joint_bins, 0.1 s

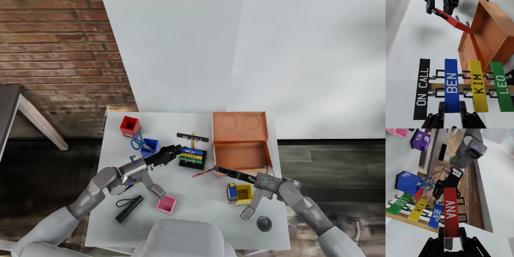R joints -5 70 -17 -114 -65 -35 -28, 352 -105 223, 32 95 -5, -31 16 94, 24. L joints -23 57 47 -112 29 -16 -4, 434 39 196, 50 -86 -14, -20 4 -98, 24. Camera 15 -21 1214, 45 1 -89, 2 -100 0

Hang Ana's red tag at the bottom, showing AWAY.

134 127 125 133 112 121 115 0 126 127 127 127 125 131 124 0
